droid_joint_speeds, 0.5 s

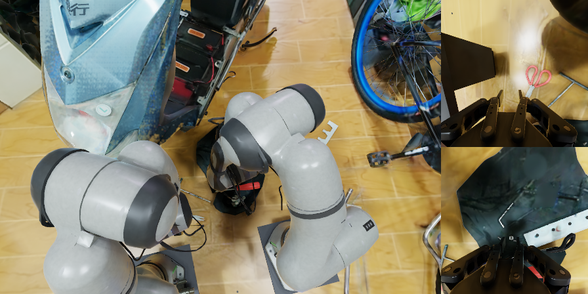R joints 18 43 3 -146 10 188 21, 362 -114 61, -1 -1 -100, -21 -98 1, 30. L joints -22 24 -12 -169 -44 173 -75, 152 141 131, -33 2 -95, 94 -8 -33, 40. Camera 87 -4 1212, 30 -7 -95, -23 -97 0

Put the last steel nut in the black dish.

[-0.01, 0.08, 0.00, 0.04, -0.01, 0.06, -0.01, 0.65, 0.00, 0.00, 0.00, 0.00, 0.00, 0.00, 0.00, 0.54]
